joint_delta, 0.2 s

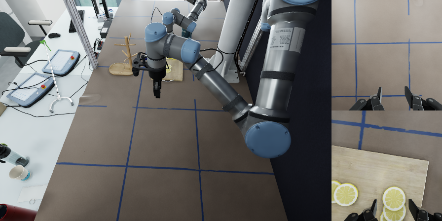R joints 29 -55 95 -90 109 61, 409 -117 51, 0 0 -100, 12 -99 0, 72. L joints -76 -95 -129 -61 -134 -20, 436 547 344, 0 0 -100, -2 -100 0, 56. Camera 379 1117 999, 2 -58 -82, -100 -4 0

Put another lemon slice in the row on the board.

R500496495510500480501 L500500500500500500501
